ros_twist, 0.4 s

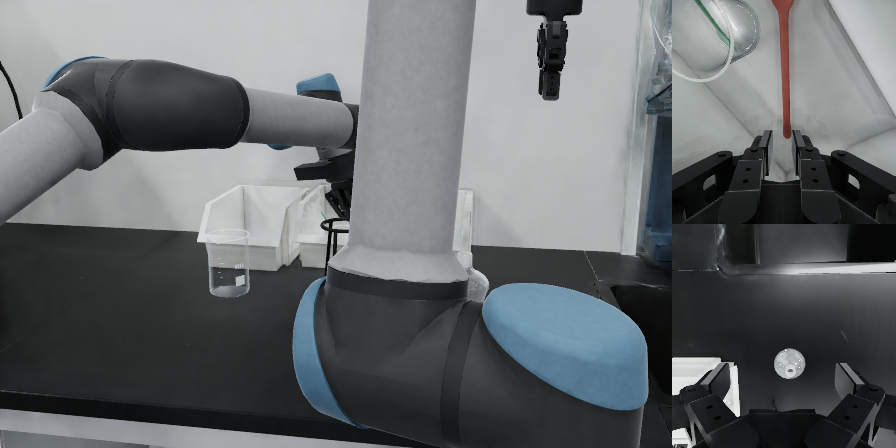R 585 -328 325, 0 0 -100, -100 3 0, 85. L 866 -23 39, 7 -29 -96, 62 76 -18, 18. Camera -535 -212 411, 95 16 -25, 17 -99 0

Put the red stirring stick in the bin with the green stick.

right_twist: {linear: {x: 0.000, y: 0.000, z: 0.000}, angular: {x: 0.00, y: 0.00, z: 0.00}}
right_gripper: {position: 0.085}
left_twist: {linear: {x: 0.000, y: -0.001, z: 0.100}, angular: {x: -0.01, y: -0.01, z: 0.00}}
left_gripper: {position: 0.018}
